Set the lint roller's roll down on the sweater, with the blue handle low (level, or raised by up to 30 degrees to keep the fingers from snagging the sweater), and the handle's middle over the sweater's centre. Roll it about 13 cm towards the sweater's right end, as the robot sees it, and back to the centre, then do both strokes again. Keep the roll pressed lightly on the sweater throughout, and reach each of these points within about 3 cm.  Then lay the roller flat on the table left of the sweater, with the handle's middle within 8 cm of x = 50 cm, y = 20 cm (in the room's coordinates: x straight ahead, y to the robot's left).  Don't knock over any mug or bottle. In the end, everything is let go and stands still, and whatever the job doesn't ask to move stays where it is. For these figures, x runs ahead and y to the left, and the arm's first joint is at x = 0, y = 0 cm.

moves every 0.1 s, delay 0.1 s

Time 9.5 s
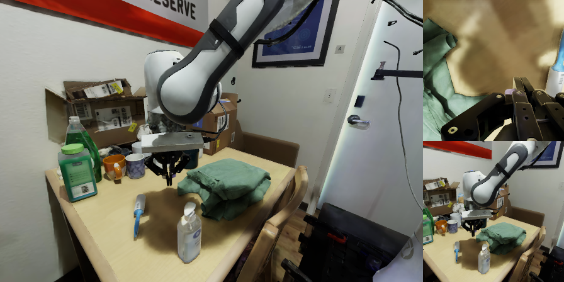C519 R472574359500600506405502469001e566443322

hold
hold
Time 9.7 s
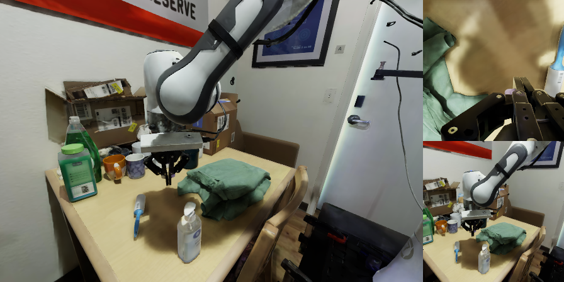C519 R472574359499600506405501469001e565443323

R501500498
R501500498
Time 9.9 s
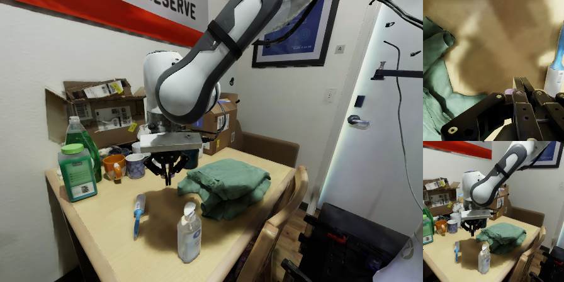C519 R471574359499600506405501469001e565443323

R501499498
R501499498
R502499499
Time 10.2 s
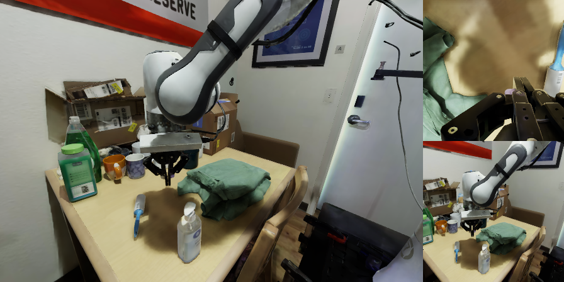C519 R471575359499600506405501469001e565443323

R502499500
R502499500
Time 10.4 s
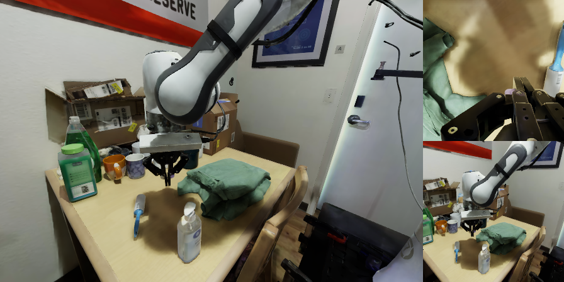C519 R471575359499600506405501469001e565443323

hold
hold
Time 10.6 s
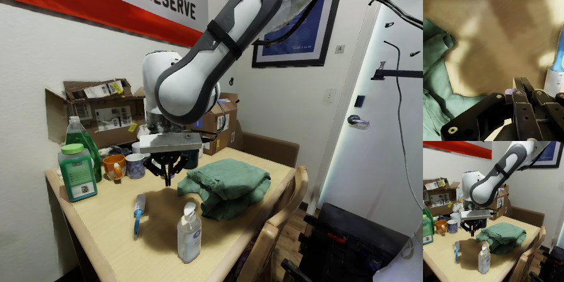C519 R471575359500600506405502469001e565443323

hold
R496499497500500500540
R491499493500500500540
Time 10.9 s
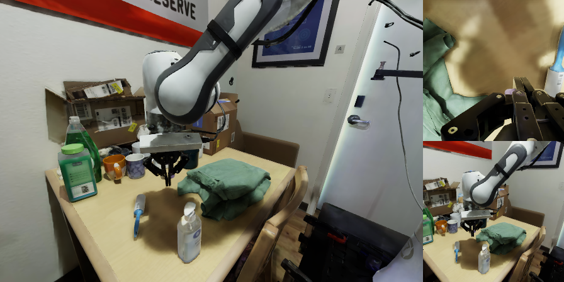C519 R471575359500600506405502469002e565443323

R480501485498500500540
R471503479496501499540
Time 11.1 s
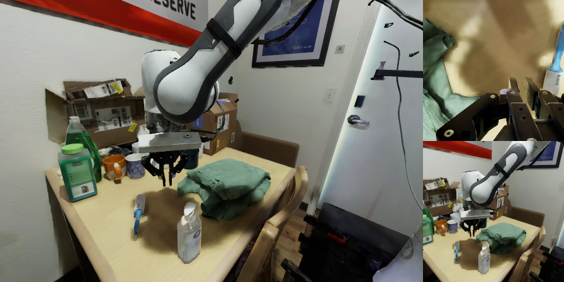C519 R471574358500600506405502469012e565443323

R458509470492502499532
R449515463489504499524
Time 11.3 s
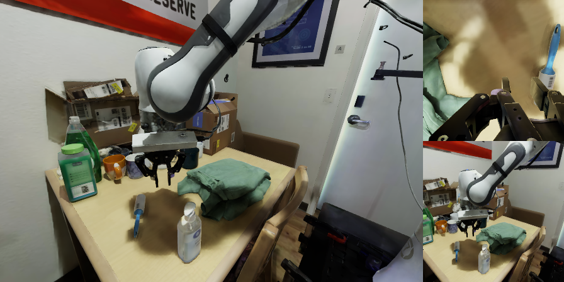C519 R467573355500600505406502467032e563444323

R449522464489505499515
R453528468490505499507
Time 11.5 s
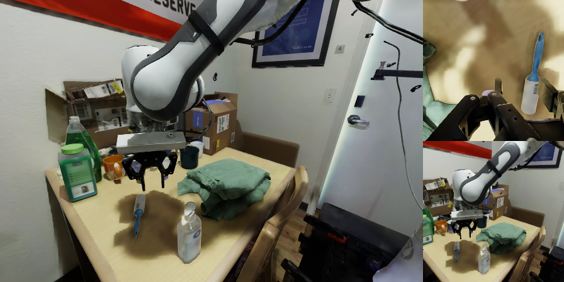C519 R461574350501600501406501467049e560447324

R464531477492505499500
R473531483494505499500
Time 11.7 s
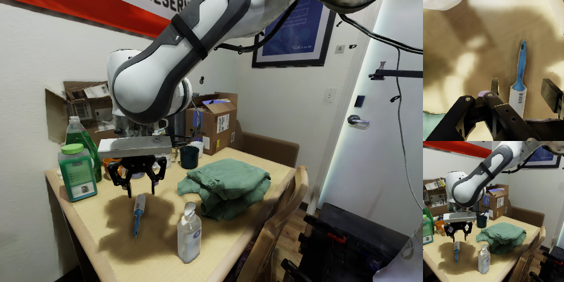C519 R455577346502600497406500467052e555451325

R482525490496504500500
R488519493497504500500
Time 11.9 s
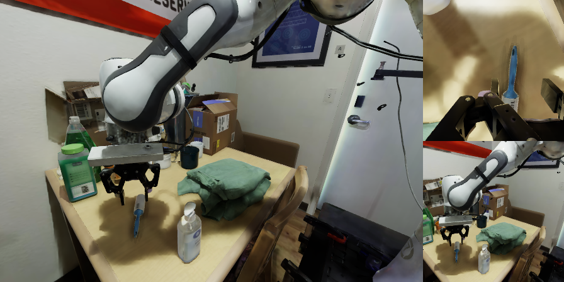C519 R452581344502600495405500467052e552455327

R492512495498504500500
R494507496499504500500
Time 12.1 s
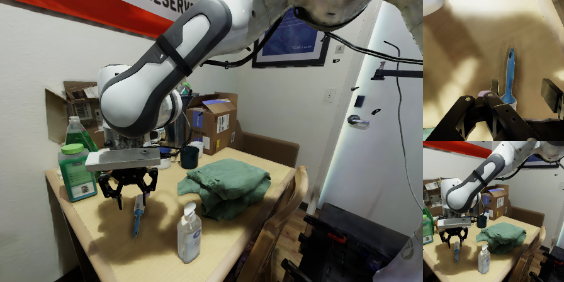C519 R451584343502600494405500468052e550457327

R495504496499504500500
R496503496500504500500
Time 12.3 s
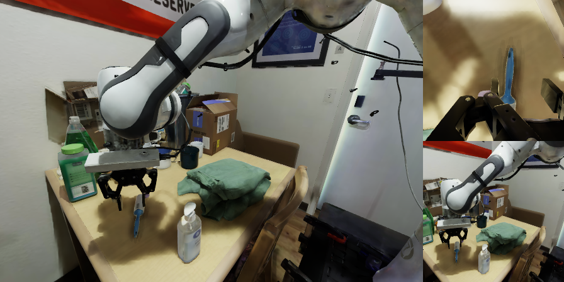C519 R451584343502600493405500468052e550457328

R497504496500503500500
R497504496499503500500
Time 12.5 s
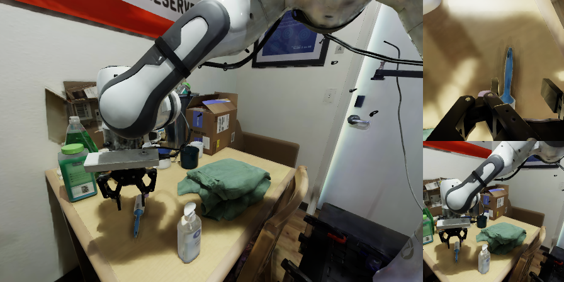C519 R450584343502600493405500468052e550457328

R498504497
R498503499
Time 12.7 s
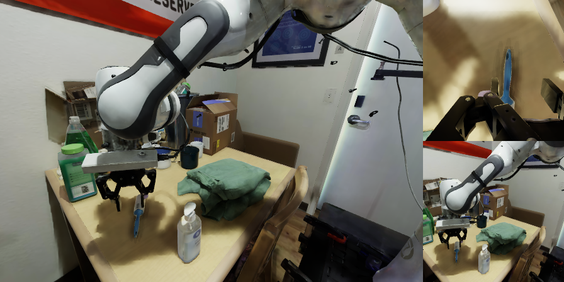C519 R450584343502600493405500469052e549458327

R499502501
hold
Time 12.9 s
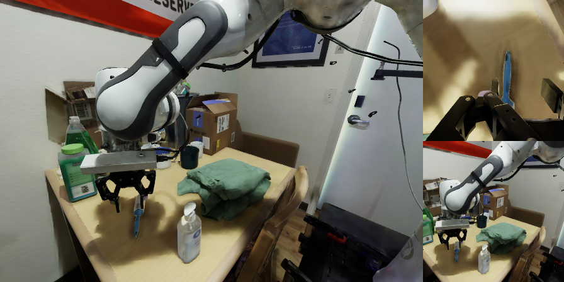C519 R450585342502600493405500470052e549458327

hold
hold
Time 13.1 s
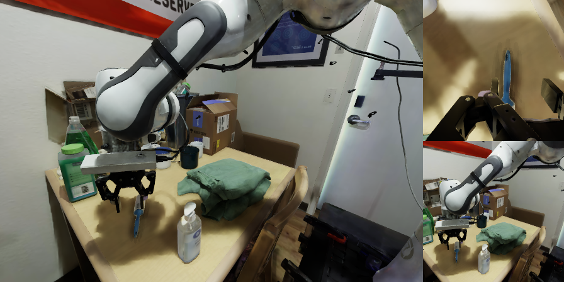C519 R450585342502600492404500471052e549458327

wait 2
R501507500501500500493
R503513501501500500493
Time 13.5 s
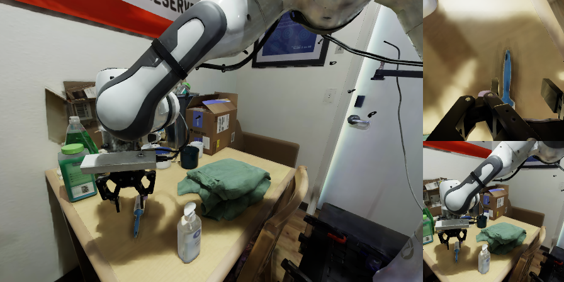C519 R450585342502600492404500471051e549458327

R504526502501501500495
R505537503
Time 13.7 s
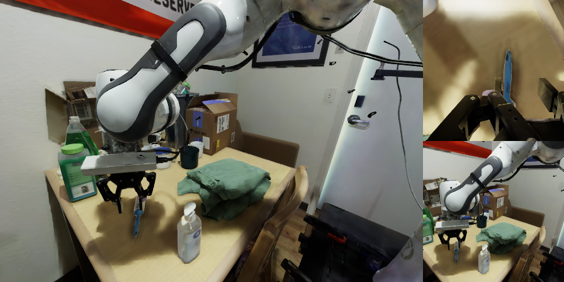C519 R450586342502600493404500471044e548458327

R505543503
R505545502
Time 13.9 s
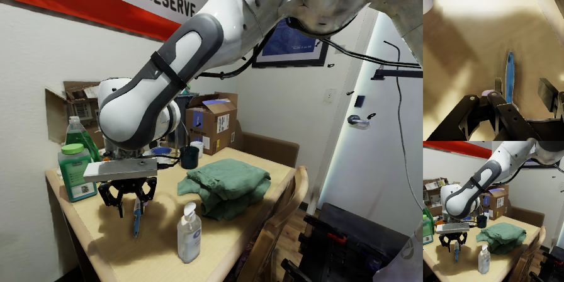C519 R450590343502600492404500472045e547460328

R503537502
R502529502
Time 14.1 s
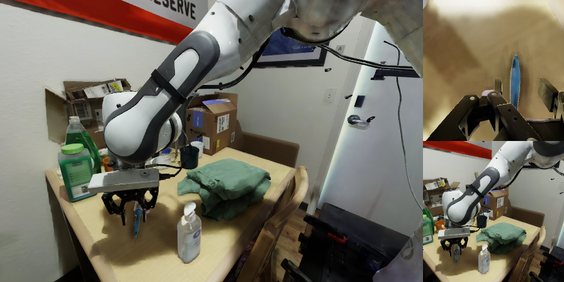C519 R451598343503600492404500472045e545464329

R500517503
R498510504
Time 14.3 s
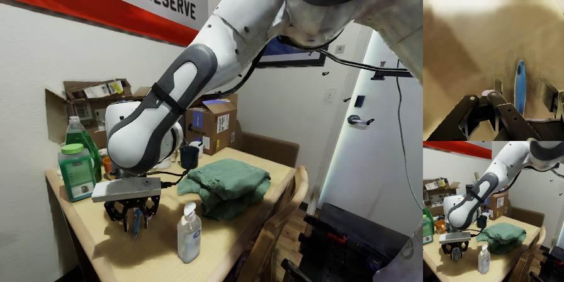C519 R452603342503600491404500473045e543466329

R498504504
R498502504
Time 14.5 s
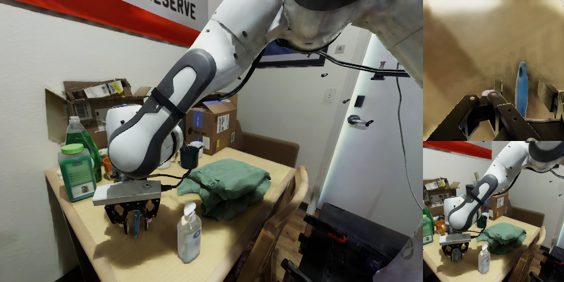C519 R452604342503600491404500473045e543467330

R499501504
R499501504
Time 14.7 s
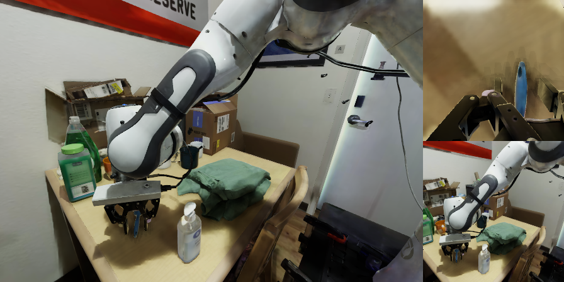C519 R452605342502600491404500473045e543467330

R500501504
R500501503
R500501502
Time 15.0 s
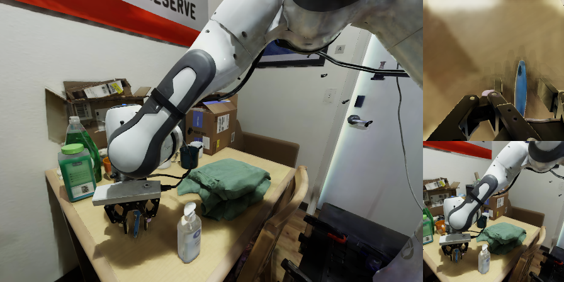C519 R451604343502600492404500472045e543467330

hold
hold
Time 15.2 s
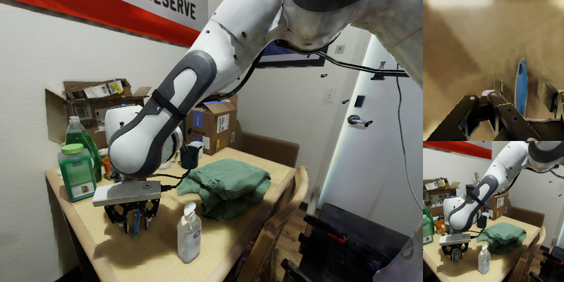C519 R451605343502600493404500472045e543467330

hold
hold
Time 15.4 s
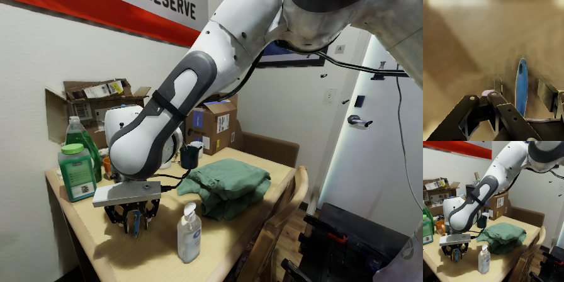C519 R451605343502600493404500472045e542467330

hold
R500500500500500500460
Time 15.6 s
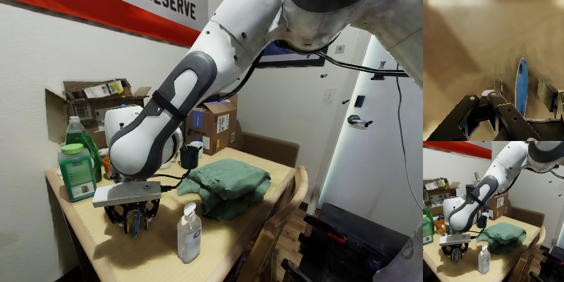C519 R451605343502600494404500472045e542467330

R500500500500500500460
R500500500500500500460
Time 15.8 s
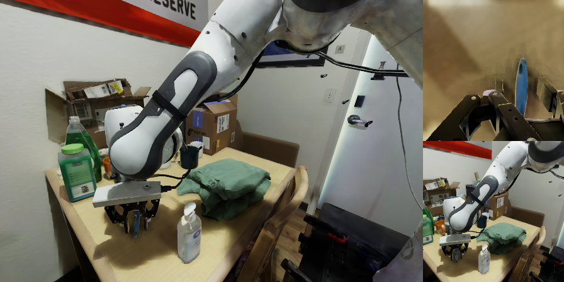C519 R451605343502600494404500472043e542467330

R500500500500500500467
R500500500500500500476
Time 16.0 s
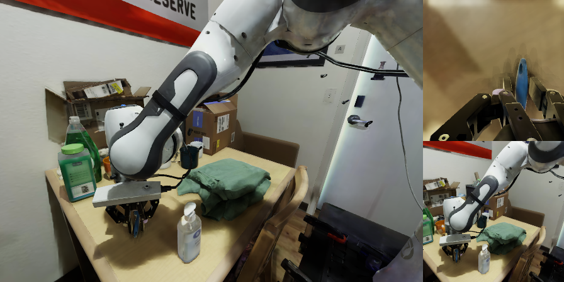C519 R451605343502600494404500472021e542467330

R500500500500500500484
R500500500500500500489
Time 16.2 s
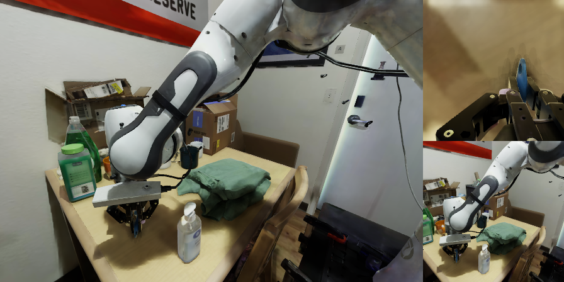C519 R451605343502600494404500472012e542467330

R500500500500500500489
R500500500500500500489
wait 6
R500499500
hold
R501491500
R501482500
R507464504
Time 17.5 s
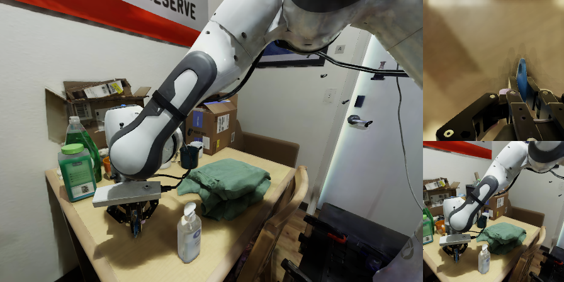C519 R451605343502600494404500472012e543467330

R513448507
R532433517
